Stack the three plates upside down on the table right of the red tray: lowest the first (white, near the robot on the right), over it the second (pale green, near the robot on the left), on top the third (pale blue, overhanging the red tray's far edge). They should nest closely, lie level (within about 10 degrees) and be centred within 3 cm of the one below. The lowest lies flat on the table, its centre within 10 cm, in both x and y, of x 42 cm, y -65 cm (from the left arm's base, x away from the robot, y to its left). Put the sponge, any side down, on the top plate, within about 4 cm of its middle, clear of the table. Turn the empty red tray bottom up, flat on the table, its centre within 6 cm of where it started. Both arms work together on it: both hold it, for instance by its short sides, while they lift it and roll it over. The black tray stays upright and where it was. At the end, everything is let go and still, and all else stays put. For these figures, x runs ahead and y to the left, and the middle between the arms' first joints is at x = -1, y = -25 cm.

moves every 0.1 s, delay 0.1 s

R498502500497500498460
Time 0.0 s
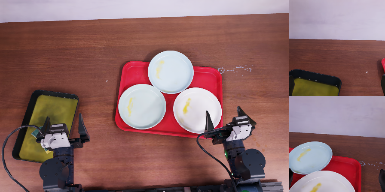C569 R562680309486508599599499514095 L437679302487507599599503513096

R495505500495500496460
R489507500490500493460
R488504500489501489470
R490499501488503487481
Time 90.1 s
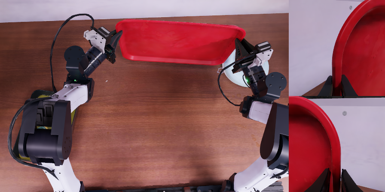C569 R577664365467482593594495533011 L479665373564493577577507437009

R503512504497501502490 L501509502
R503513504497501502490 L501510502
R503511504497501502490 L501508502
R503507503 L501504501
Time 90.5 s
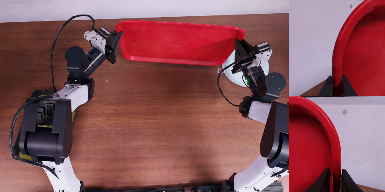C569 R578667365467484593594496533011 L479668373564494577577506436009

R502502502
R502500502 L500497500
R502500502 L500497500
R502500501 L500497500
R502500501 L500497500
R502500501 L500497500
R502500501 L500497500
R502500501 L500497500
R502500501 L500497500
R502500501 L500497500
R502500501 L500498500
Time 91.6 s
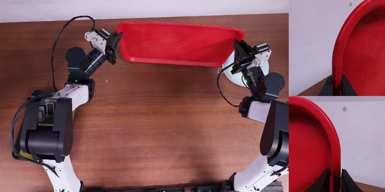C569 R578668366467484593594497533011 L479668373564494576577506436009

R502500501 L500498500
R502500501 L500498500
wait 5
R501500501500501500509 L500500500500500499509
R501502501 L500502500
R500503500 L500505500
R499503498502499496500 L499511500499500501500
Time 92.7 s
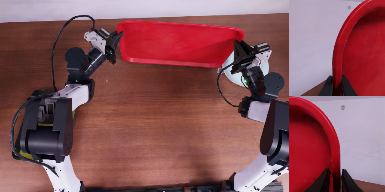C569 R578669366469485594595503532011 L480666373565491576576507435009

R496502491503498492500 L499515495499499504500
R493503484503496489500 L499519489500499506500
R490505473502494485500 L498522479501498510500
R487507464502492481500 L498523471501498513500
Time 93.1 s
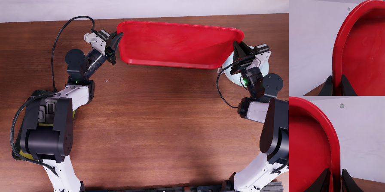C569 R578670365468484594595501532011 L479668371564491576577508437009

R485511455501491478500 L498522464503497516500
R484515452500491475500 L497521460505496519500
R483519450500491472500 L497526459505495520500
R483521451500492471500 L497529461505494520500
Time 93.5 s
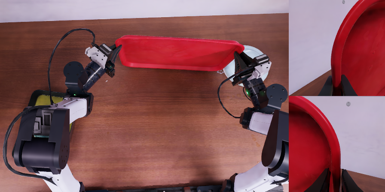C569 R577672352466492594594489534011 L479672357562497578577521439008

R484518463501492476500 L497526473503495516500
R484519467502492477500 L497526477502495515500
R485519470501492477500 L497527479502495514500
R484520469501492478500 L497528478501495514500
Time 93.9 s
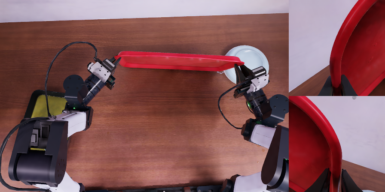C569 R577675344466498594592479533010 L478675350560499580577530443009

R484518471501492479500 L497526481501496513500
R485514477502491482500 L497522487500496511500
R484511480503491484500 L499518488500497509500
R484509481503491485500 L499515488500498508500
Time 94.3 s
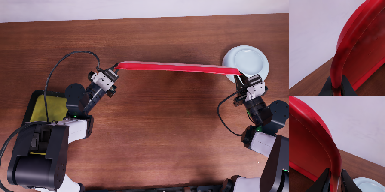C569 R577679341467503594591474533010 L478678347558502582576535445008

R484509480503491486500 L500515487500498507500
R484508480503491486500 L500514487500499507500
R484509480503491487500 L501514487500499506500
R484509480502491487500 L501514487500500506500
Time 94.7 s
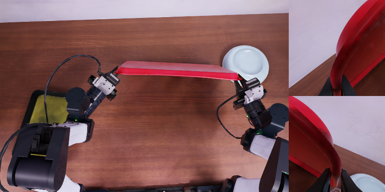C569 R577681338468505594590471532010 L478680344556503583576538447008

R484508482502491488500 L502512488500500505500
R484505485503491489500 L501511491499500504500
R484504486503491489500 L501509493499500504500
R484504487503490490500 L501509494499500504500
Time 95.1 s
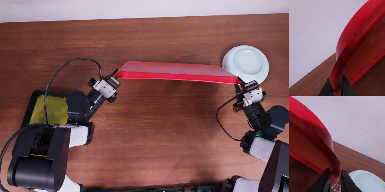C569 R577682337468507595590470532010 L478681343556503583576540448008

R484503487503490490500 L501509494499500503500
R484503487503490490500 L502509494499500503500
R485501489504491491500 L502507495499501503500
R486499492504491492500 L502505496
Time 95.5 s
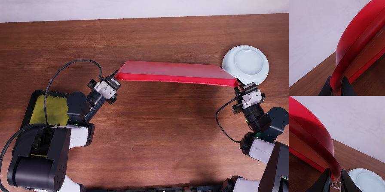C569 R577683335468508594588467533009 L477682343554504584575542449008

R487498494503491494500 L502503497
R487497495503492495500 L503502497
R489498496502493497500 L503502497
R491499497501494499500 L504501498
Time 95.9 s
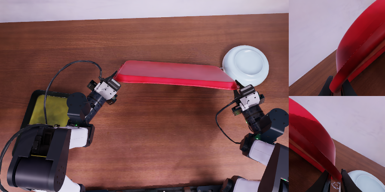C569 R575683334465507593585461535009 L477683342554505584575542450008

R492500498500495500500 L504501498
R493500499500496501500 L504500498
R494500499500497501500 L504500498
R495500499 L504500498
